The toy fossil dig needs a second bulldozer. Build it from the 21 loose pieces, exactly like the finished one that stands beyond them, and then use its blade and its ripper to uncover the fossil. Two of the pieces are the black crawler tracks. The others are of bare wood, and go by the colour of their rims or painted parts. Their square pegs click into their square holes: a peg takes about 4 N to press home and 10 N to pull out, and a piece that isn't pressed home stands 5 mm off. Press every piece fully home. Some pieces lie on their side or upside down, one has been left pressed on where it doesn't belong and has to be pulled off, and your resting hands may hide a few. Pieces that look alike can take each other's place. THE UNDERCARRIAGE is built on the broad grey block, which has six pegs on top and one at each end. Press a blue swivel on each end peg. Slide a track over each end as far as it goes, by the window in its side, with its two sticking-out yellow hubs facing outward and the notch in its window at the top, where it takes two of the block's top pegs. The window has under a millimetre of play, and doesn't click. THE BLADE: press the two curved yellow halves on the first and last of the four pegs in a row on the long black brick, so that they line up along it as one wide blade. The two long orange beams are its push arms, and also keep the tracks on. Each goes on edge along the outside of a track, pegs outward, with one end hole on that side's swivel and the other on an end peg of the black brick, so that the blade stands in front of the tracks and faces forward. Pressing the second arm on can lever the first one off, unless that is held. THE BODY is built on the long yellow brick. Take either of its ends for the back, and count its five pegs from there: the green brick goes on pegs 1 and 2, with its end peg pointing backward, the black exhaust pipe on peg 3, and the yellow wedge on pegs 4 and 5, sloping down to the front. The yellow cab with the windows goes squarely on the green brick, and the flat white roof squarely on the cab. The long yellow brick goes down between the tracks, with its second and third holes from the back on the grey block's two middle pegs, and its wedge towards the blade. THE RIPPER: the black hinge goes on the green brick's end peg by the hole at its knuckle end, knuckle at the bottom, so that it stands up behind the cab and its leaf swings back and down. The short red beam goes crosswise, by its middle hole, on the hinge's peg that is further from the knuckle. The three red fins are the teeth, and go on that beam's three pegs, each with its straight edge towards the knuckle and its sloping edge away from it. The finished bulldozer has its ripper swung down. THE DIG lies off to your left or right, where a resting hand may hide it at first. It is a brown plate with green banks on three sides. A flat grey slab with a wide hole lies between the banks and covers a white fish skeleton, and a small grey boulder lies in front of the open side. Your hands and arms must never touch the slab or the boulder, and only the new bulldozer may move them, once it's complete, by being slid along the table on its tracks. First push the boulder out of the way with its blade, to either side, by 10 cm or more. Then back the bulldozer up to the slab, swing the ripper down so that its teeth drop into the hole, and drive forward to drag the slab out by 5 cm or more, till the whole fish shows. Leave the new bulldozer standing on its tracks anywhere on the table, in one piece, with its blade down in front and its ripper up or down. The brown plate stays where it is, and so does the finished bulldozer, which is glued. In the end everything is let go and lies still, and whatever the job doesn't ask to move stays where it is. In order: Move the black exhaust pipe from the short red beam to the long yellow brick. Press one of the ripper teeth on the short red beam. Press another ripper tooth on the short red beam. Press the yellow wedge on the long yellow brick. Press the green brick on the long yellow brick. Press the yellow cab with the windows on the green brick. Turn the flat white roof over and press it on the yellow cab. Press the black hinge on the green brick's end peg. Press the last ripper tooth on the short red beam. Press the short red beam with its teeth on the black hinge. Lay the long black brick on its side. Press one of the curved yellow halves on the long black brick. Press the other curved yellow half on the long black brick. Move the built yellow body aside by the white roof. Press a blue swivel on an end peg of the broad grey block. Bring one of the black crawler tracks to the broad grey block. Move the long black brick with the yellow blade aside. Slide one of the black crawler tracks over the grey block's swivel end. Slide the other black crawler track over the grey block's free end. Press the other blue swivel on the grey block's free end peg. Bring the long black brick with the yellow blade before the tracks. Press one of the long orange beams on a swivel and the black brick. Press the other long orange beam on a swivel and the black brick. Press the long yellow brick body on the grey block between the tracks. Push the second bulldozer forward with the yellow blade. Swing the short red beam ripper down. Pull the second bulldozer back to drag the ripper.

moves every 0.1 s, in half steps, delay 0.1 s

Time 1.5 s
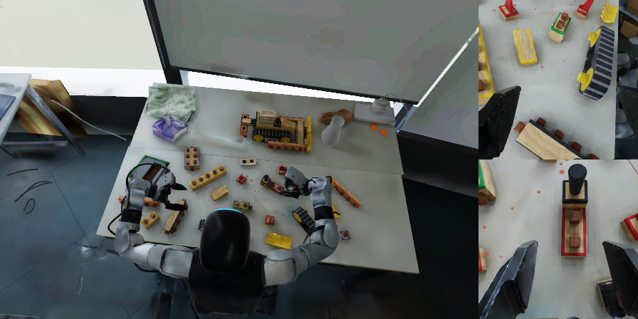C560 R542762374438570535550501587054e566726312 L453747355585553499515474405082e414726309

R490508514501502497500
R490508514
R490508514499502498500
R491508511
R494504508
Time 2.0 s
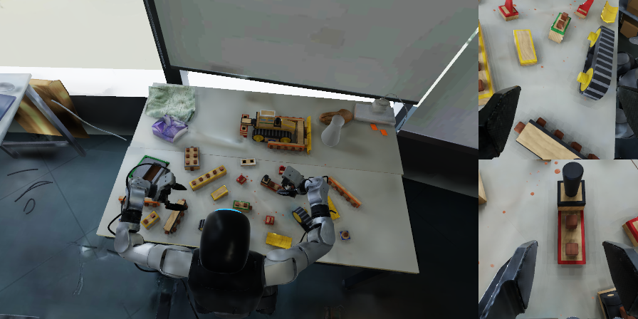C560 R540764376439571535551502586054e565727314 L453747355585553499515474405082e414726309

R496500506
R494496506
R493494504
R493494504
R493494504
R493494504
R493494504
R493494504
R494494502
